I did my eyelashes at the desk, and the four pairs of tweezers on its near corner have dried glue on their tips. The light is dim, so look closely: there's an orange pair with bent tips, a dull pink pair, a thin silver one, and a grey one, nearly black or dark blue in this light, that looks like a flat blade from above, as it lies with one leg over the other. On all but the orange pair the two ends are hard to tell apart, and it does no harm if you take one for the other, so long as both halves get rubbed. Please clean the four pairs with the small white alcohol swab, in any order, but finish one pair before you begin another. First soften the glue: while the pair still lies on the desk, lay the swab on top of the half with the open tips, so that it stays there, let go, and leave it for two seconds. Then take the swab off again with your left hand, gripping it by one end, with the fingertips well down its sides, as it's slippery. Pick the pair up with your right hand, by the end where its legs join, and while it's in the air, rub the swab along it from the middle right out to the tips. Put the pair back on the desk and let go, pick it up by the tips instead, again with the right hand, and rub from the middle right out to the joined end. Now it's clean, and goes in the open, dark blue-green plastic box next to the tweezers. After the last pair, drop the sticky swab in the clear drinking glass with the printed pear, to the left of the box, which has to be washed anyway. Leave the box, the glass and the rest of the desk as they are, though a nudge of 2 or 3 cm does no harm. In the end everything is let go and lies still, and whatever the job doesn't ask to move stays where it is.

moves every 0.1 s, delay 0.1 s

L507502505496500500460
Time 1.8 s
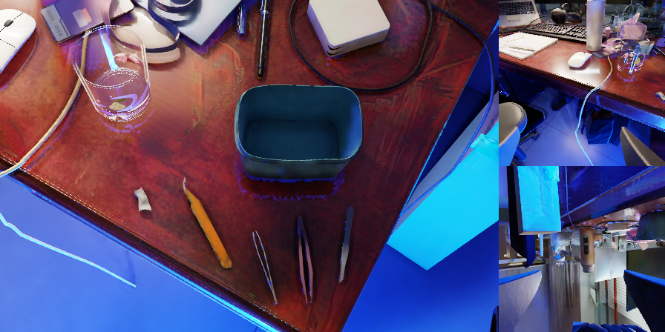C569 R577650272503523597400497504088 L426647276499523597600506500087

L515504509493500500460
L528501519489500499460
L537500528485499499468
L549503536480498498480
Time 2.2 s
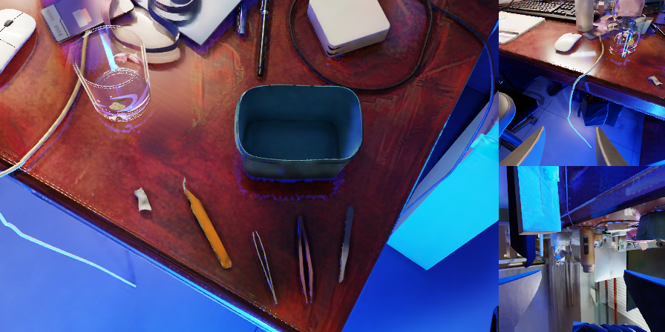C569 R577650272503523597400497504088 L437653281502543590599509494031

L555507539477497498492
L557511539474498498500
L556515536472499499500
L551516530473500499500
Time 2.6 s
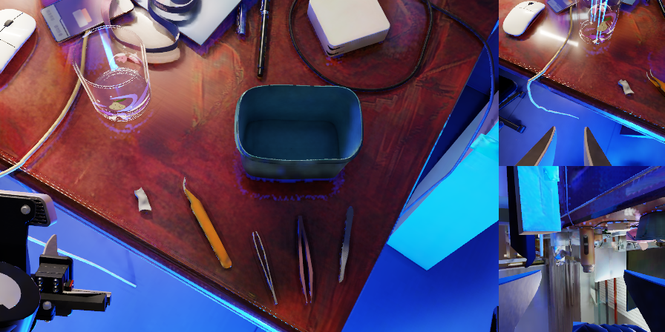C569 R577650272503523597400497504088 L460657296501571571599507492023

L546516524475500500500
L531512515481500501500
L519508508486500501500
L507503501493499500500
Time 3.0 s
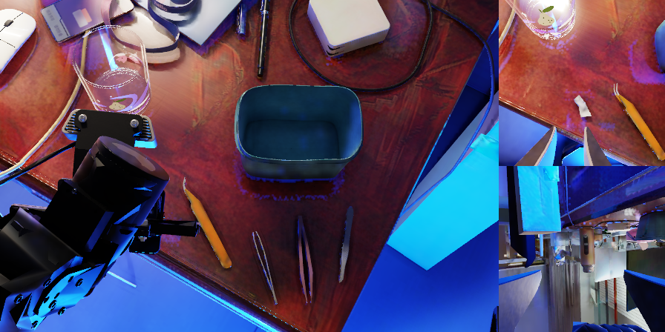C569 R577650272503523597400497504088 L475662304501586551599506489023

L501500499497499500500
L499499498
L500498499
hold
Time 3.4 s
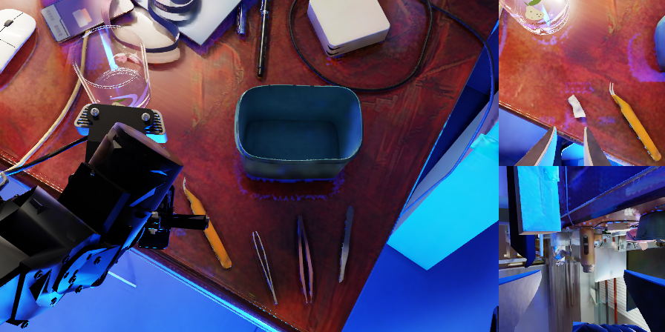C569 R577650272503523597400497504088 L475663304500587549599506490023

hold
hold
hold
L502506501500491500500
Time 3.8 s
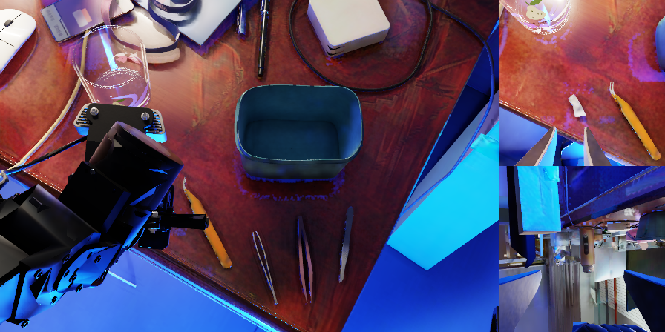C569 R577650272503523597400497504088 L475662304500588548599506490023

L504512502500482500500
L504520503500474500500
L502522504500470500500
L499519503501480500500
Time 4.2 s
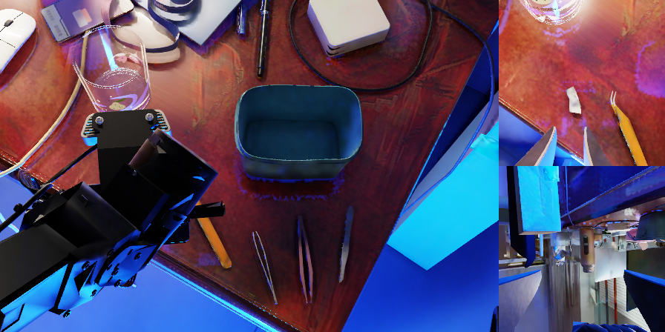C569 R577650272503523597400497504088 L478669305487588546598505517023

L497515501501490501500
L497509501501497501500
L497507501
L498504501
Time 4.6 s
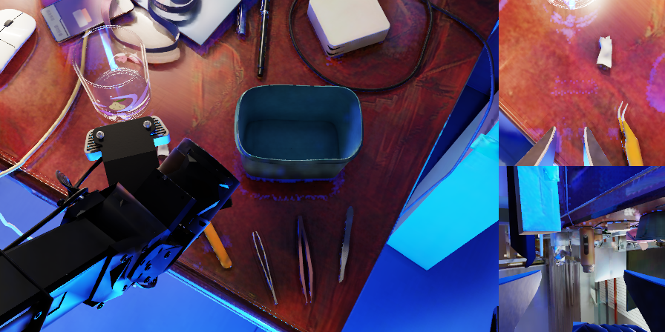C569 R577650272503523597400497504088 L478673305484588545597505524023

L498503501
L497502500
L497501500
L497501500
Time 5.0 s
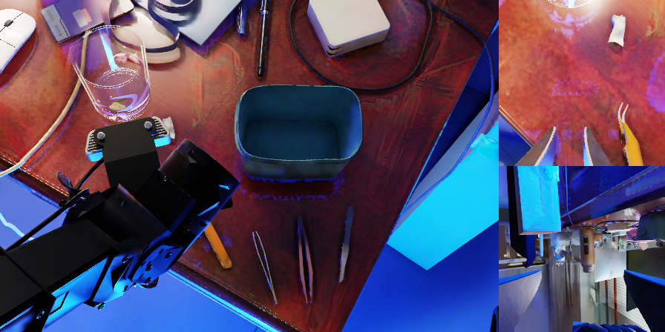C569 R577650272503523597400497504088 L478673305484588545597505525023

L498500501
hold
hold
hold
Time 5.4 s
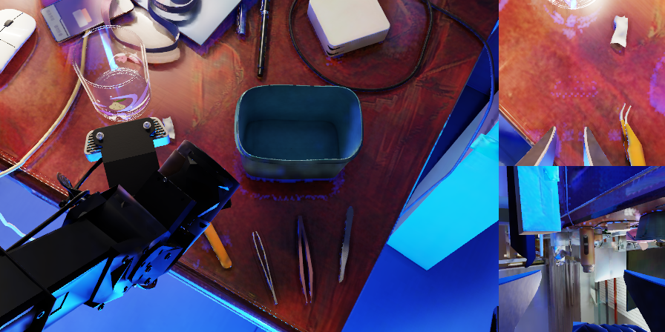C569 R577650272503523597400497504088 L477673305483587546597506525023

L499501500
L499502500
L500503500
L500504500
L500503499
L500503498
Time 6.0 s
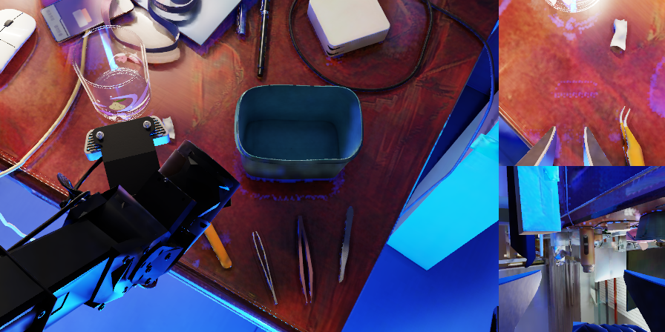C569 R577650272503523597400497504088 L477673306483587547597505525023

L500503498
L500503498
L499503498
L500503498
L500503498
L500503498
L500503498
L500503498
L500502498
L500502498
L500503498
L500497498
L500490499
L502487509504506499500
L505483521510512498500
L509479538517520496500
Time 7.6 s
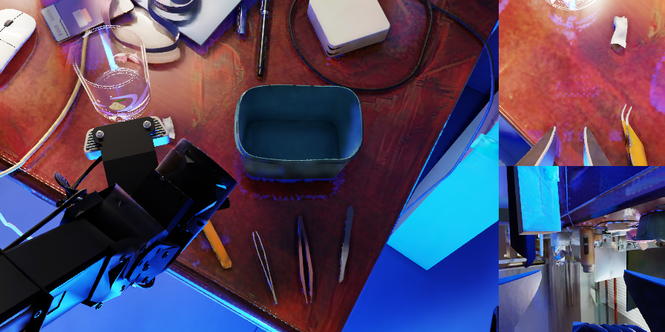C569 R577650272503523597400497504088 L477673307486587548598505519023

L513477549521525495500
L514476550522525495500
L514476546522524495500
L511481531516517497500
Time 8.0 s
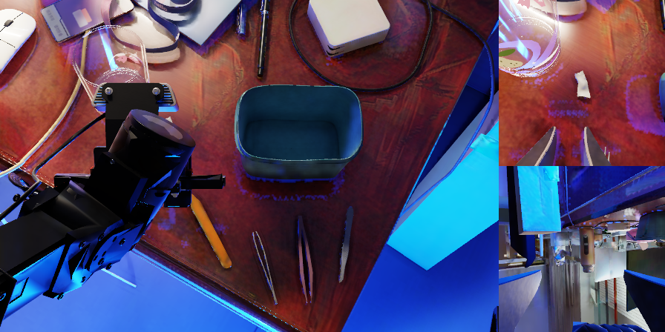C569 R577650272503523597400497504088 L481669322509575566599497490023

L508485519511510498500
L506486511507504499500
L505488508505502498500
L504488506504501499500
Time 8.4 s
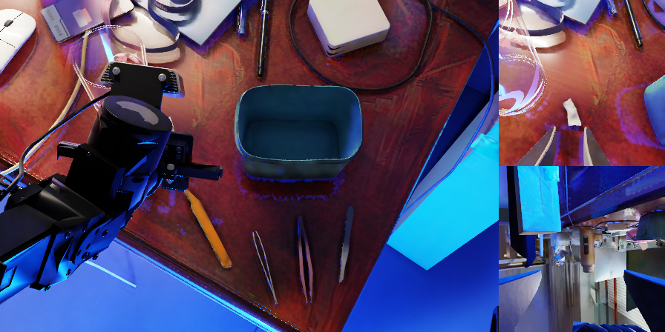C569 R577650272503523597400497504088 L482669326516571569598496481023

L504488506504500499500
L503488506504500499500
L502488506504499499500
L502489506503499499500
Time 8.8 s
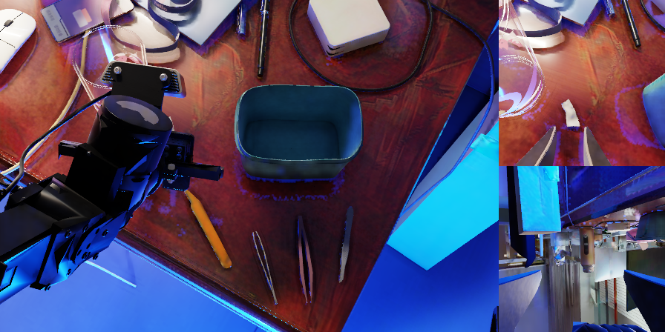C569 R577650272503523597400497504088 L482668326516570569598496481023

L501491504
L500495502
L500497501
hold
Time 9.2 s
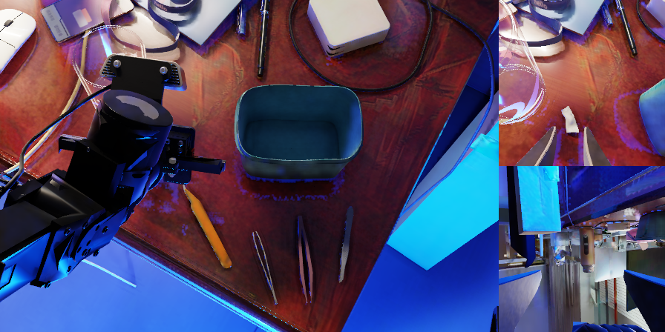C569 R577650272503523597400497504088 L482666327516569571598496481023

hold
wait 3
L501506500492488496500
L501511500484476493500
L500517497482475493500
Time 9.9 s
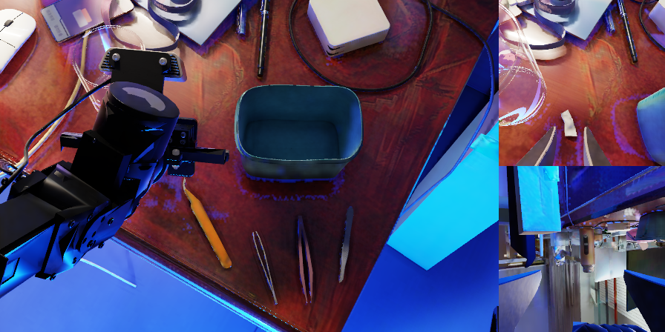C569 R577650272503523597400497504088 L484665329511573568599491494023

L496522493484479495500
L496519494490487498500
L497516496495494500500
L498513498498498500500
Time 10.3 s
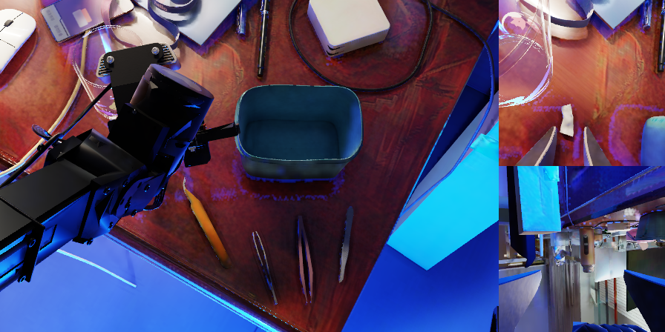C569 R577650272503523597400497504088 L483670328502581559598487514023

L499511499
L499508499
L498507498
L498507498
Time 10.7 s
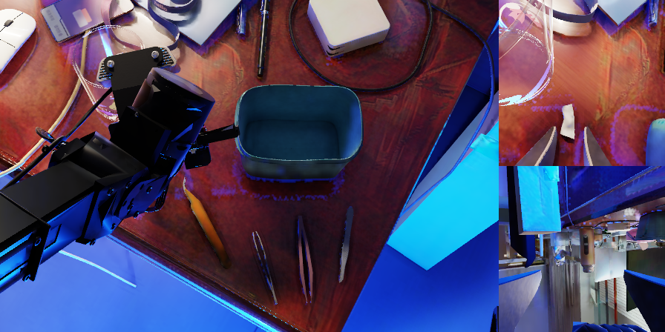C569 R577650272503523597400497504088 L483672328502581559598487514023

L499506498
L499505498499500501495
L499505498499500501495
L499504499499500500492
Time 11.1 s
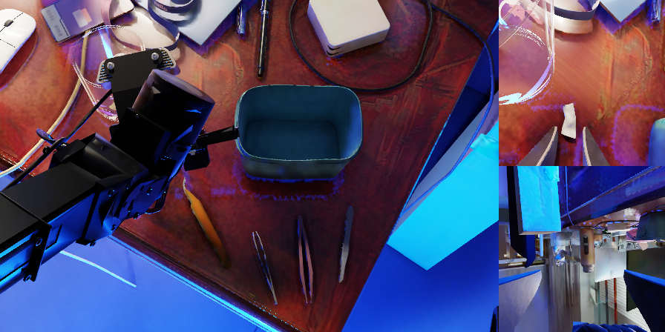C569 R577650272503523597400497504088 L483673327502581559598488515019

L499502500499500500492
L500501499500500500493
L501500499500500500494
L500501499499500500495
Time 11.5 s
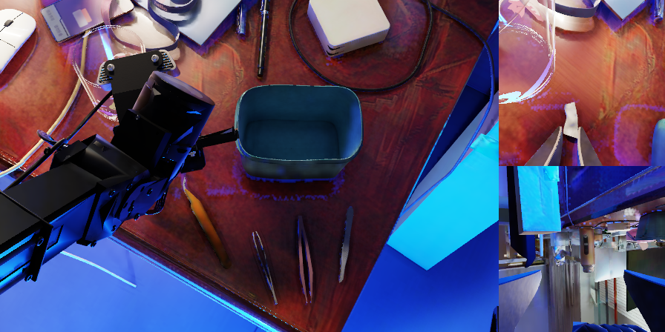C569 R577650272503523597400497504088 L483673327501581559598488515012

L499501500499500500495
L501493497499502501506
L504485495499504501500
L512471483500513502500
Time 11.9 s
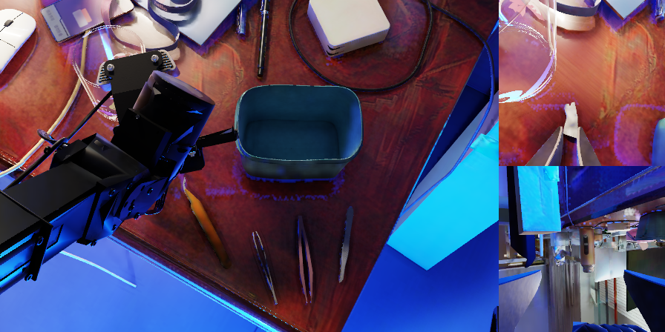C569 R577650272503523597400497504088 L483672326501582557598489514012

L521459473501522504500
L530461461500533506500
L533472452499539508500
L534478447498543510500
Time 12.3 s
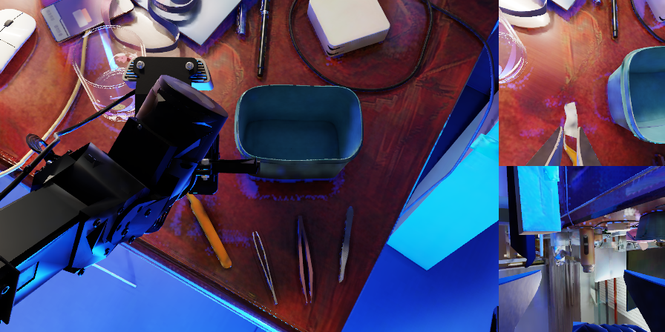C569 R577650272503523597400497504088 L493659313517583554598494479012

L536478446499545510500
L533479451500542509500
L530480456500538507500
L521484470500527505500
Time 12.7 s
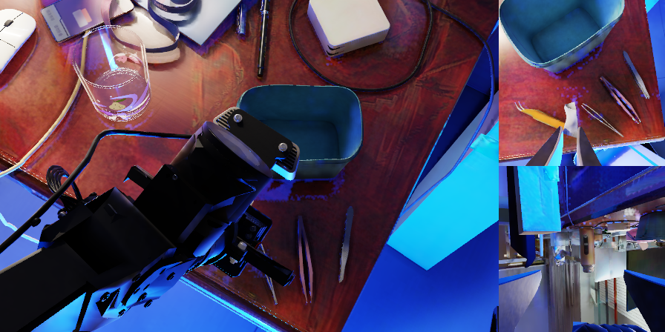C569 R577650272503523597400497504088 L505652293532587538573503432012

L513489480500518503500
L505493491501509501500
L502495496500504500500
L502495499
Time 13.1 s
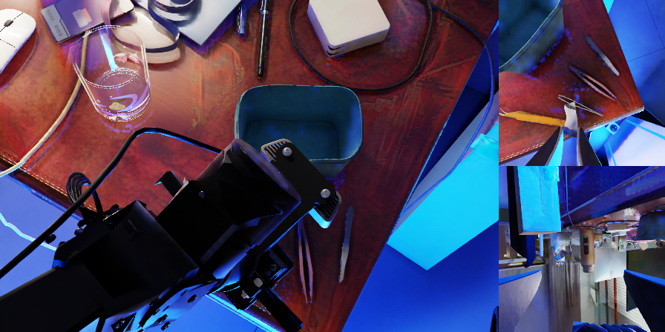C569 R577650272503523597400497504088 L507650288534588533563505422012

L502495500
L502495500
L502495500
L502496500
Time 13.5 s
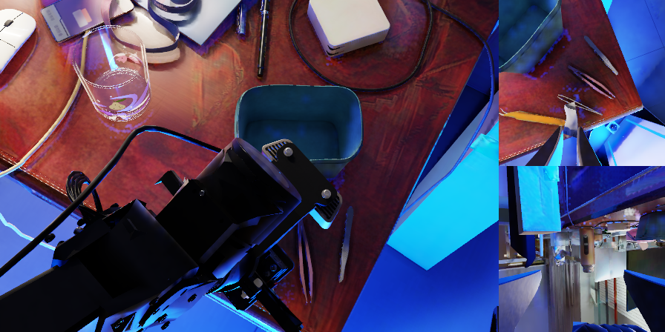C569 R577650272503523597400497504088 L508650288535588533562504422012

L501497500
L500498500
hold
hold
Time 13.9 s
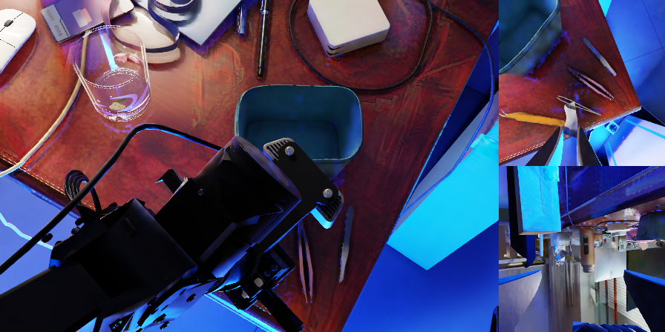C569 R577650272503523597400497504088 L508649288535588533562504422012

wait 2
L500508502501504500500
L499515503501507500500
L499527506500512500500
L498537508500516501500
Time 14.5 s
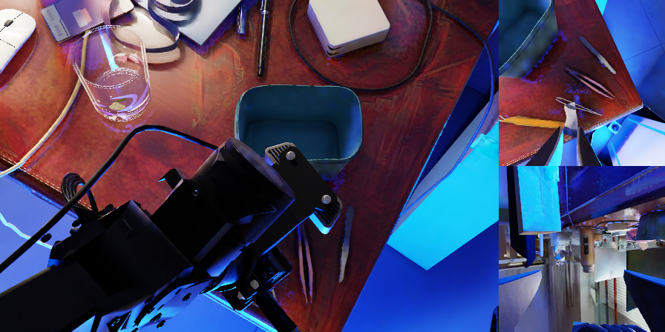C569 R577650272503523597400497504088 L508653289539587530555504417012

L498537507500516501500
L500530505501515500500
L502516503501509499500
L501507501500504500500
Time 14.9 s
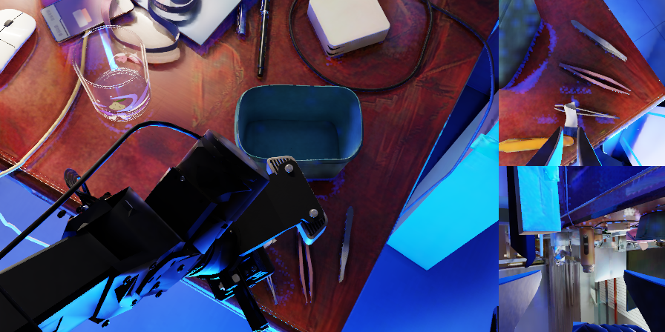C569 R577650272503523597400497504088 L507664291542588523541505409012

L501503500
L501503500
L500504499
L500504499
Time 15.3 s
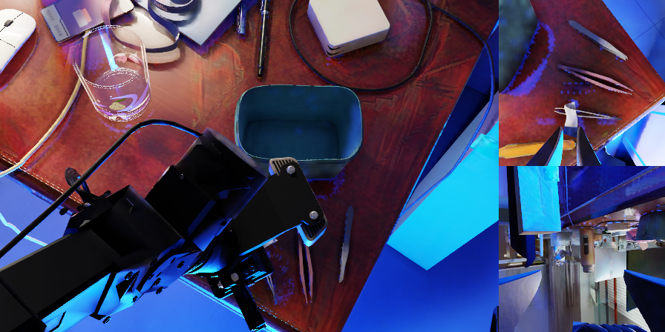C569 R577650272503523597400497504088 L507664291543587523540505408012

L500503499
L500502499
hold
hold
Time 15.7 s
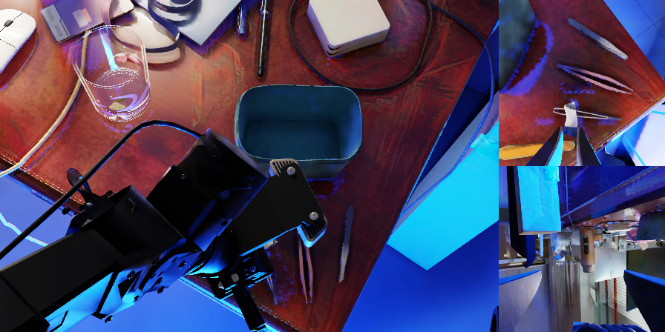C569 R577650272503523597400497504088 L507664291543588523540504408012

R495503502493499499495 L500506500
R491505503487497498495 L500511500
R483505507476495495492 L500514500
R477508509467493493492 L500513501
R471514510458492491492 L501509502
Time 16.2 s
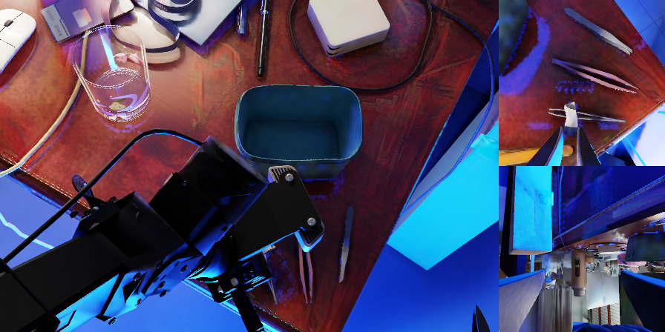C569 R569654274496553585400501495078 L507669290542588522540504408012

R469519509452491490492 L501506502
R468521508451491490492 L501503501
R470521504452491490492 L500501501
R475518500459492492492
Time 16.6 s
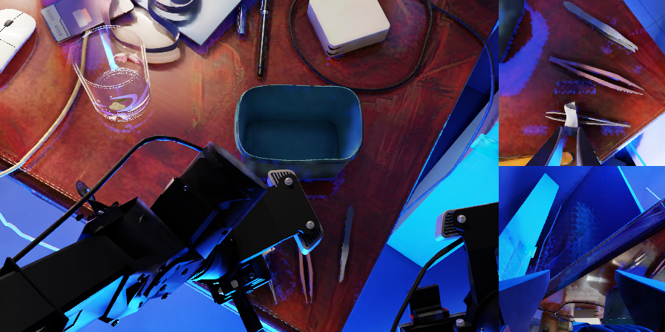C569 R556661281498595531403505478065 L507671291542588522540504408012

R479514497465493494492
R489507494478496496492 L500500501501500499514
R496502493489498498492 L500500501501500499511
R500499494495499499492 L500494501500500499506
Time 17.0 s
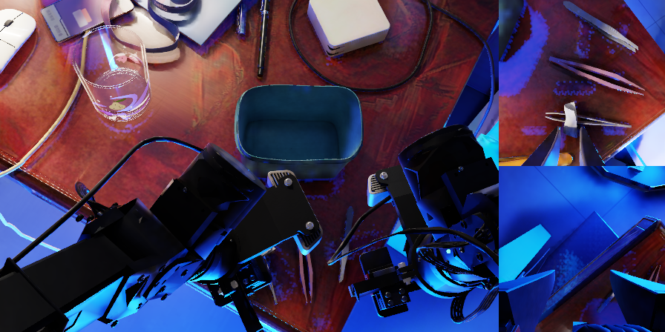C569 R551663281501600507404503473055 L507671291543588522540504408022

R500499496497499500492 L500488501
R500499496498499500492 L500486500
R500499497498500500492 L500486500
R501498497498500500492 L500491500
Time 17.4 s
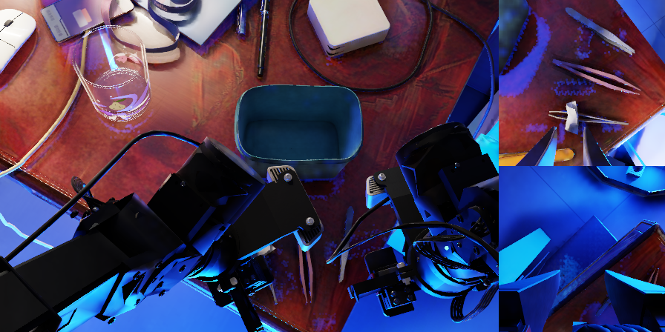C569 R551663281501600506404503473042 L507668291543588522540504408022

R500499498499500500492 L500495499
R500500499499500500492 L500497499
R500500499500500500493 L500497500
R500500499 L500497500
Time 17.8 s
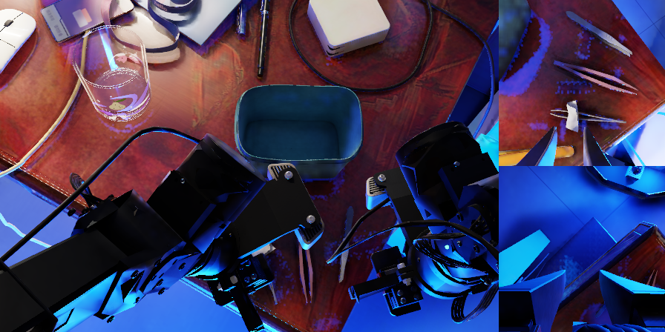C569 R551663281501600505404503473032 L507668291543588522540504408022

L500497499
L500497500
hold
hold
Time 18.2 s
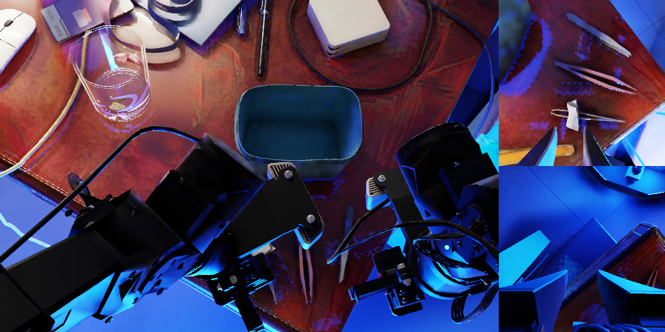C569 R551663280501600505404503473031 L507667291543587522540504408022

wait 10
L500505499500498500500
L500510499500496501500
L499513501501496501500
L499515501501497501500
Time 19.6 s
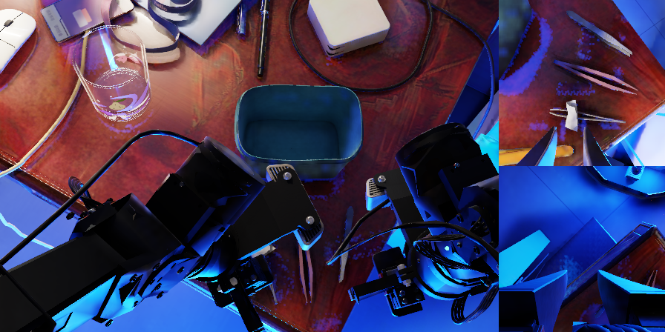C569 R551663280501600505404503473031 L507668291543587524541504409022

L499514501
L499512501
L499508502
L499507501
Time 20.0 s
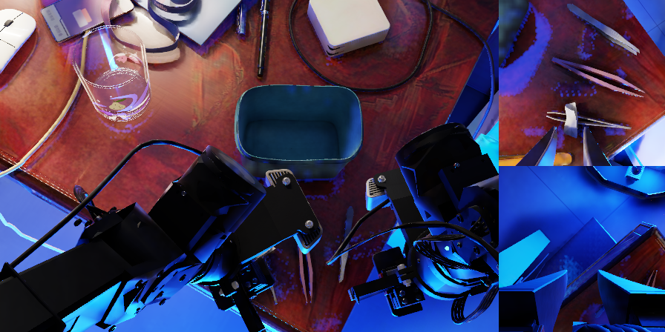C569 R551663280501600505404503473031 L507671291543587524542505409022

L498506501
L498505501
L498505500500499501495
L498506500500499501495
L498504501500499501492
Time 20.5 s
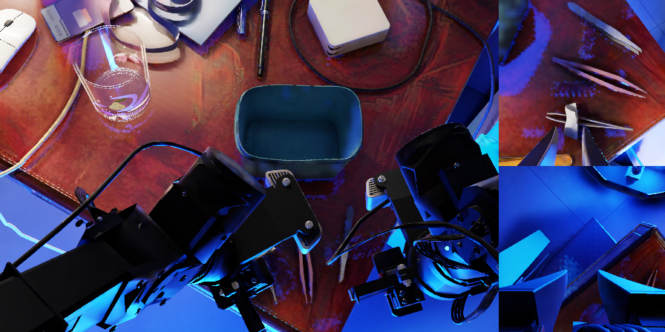C569 R551663280501600505404503473031 L507672291542587524542505410018

L499502501500499500492
L500501500500500500493
L500500500500500500494
L500500500500500500495
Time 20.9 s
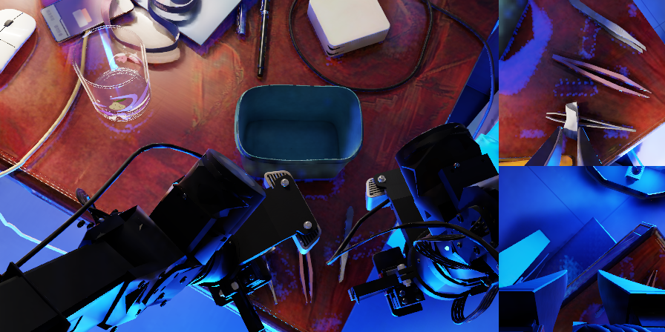C569 R551663280501600505404503473031 L507672291542587525543505410012

L500500500500500500495
L500494500500500500506
L500488500
R492500500 L493483504501501498500
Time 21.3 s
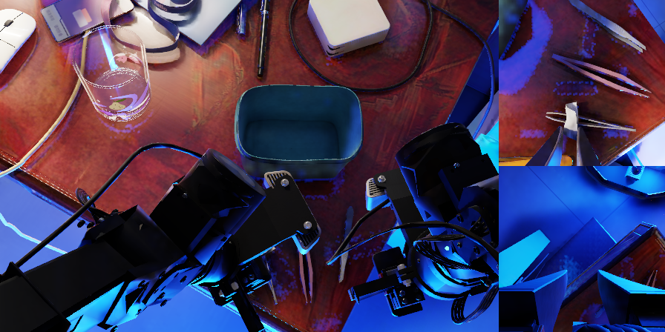C569 R551663280501600505404503473031 L507672291541588524543505410012

R483501500 L488480510502502495500
R467503500 L475480520504505489500
R456504500 L466483525506507485500
R447505499 L460481533508509482500
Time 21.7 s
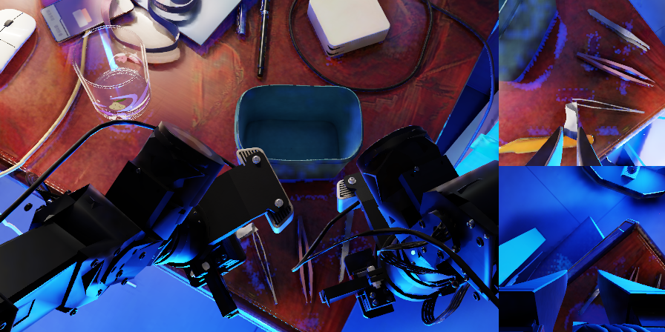C569 R539664280501600505405502470031 L497666298551582526542502409012

R446505499 L460478535510511480500
R451504499 L462477532510512480500
R458504499 L465478529510512481500
R475503500 L476484521508510485500
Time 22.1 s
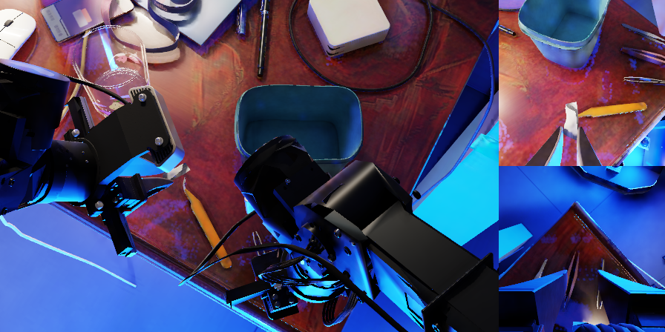C569 R519666280500600505405501470031 L481659312571564528534502406012

R489502500 L485488512506508489500
L496491504504506494500
L502493500502504496500
L503496498500502498500
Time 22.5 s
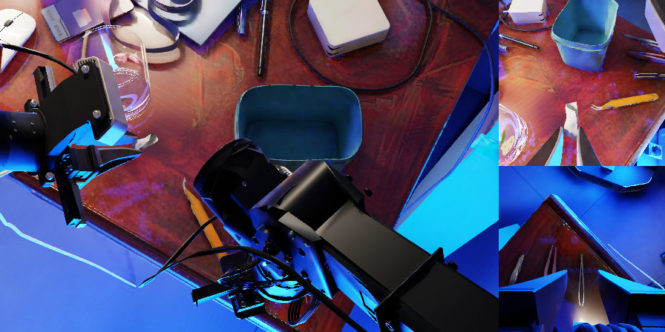C569 R516666280500600505404501472031 L477657316578557527530504405012

L503497498
L503497498
L502497498
L502497499
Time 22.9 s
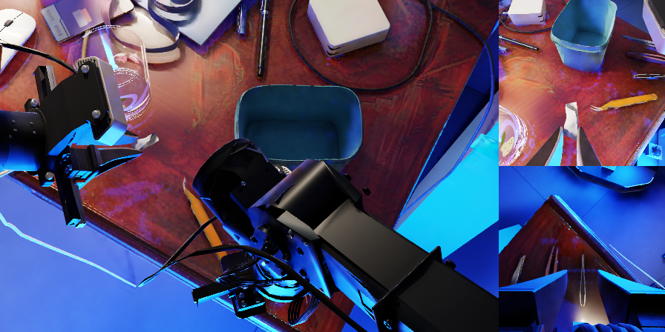C569 R516666280501600505404502472031 L477657316578556526529503405012

L502498499
hold
hold
hold
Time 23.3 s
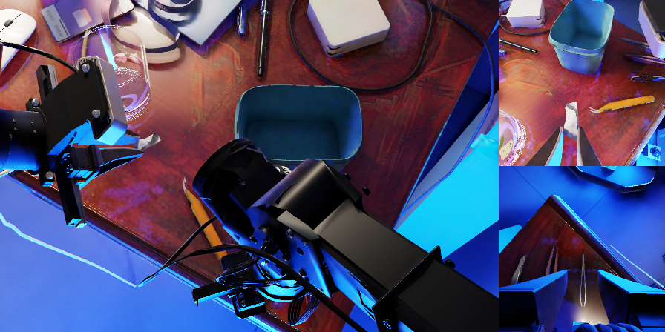C569 R516666281501600505404503472031 L477656316579556526529503404012

hold
R499506499500500501495
R499511498500500501495
R498516499500500501495
R498517500
R498513500
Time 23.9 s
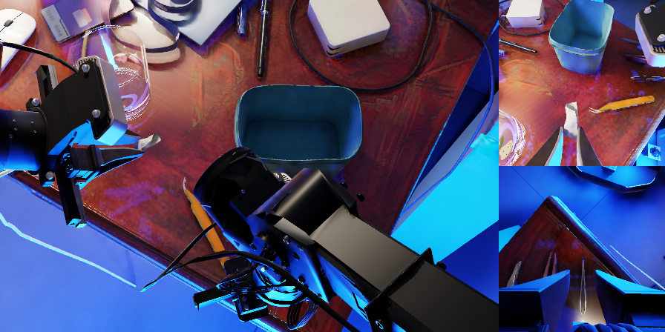C569 R516671280501600505404503472024 L477656316579556526529503404012

R498509500
R498505501
R499503500
R499502500
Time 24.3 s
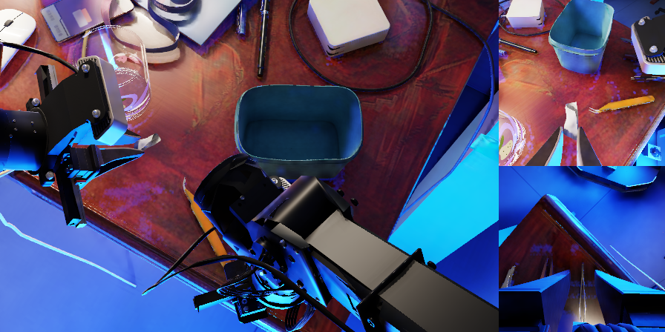C569 R516673280501600505404502472024 L477656316579556526529503404012

R499502500
R499502500
R499502500
R498502500
R499502500
R499502500
R499502500
R499502500
R499502500
R499502500
R499501501
R499500500
R499500500500500500495
R499500500500500500495
R500500500500500500492
R500500500499500500492
R500500500499500500492
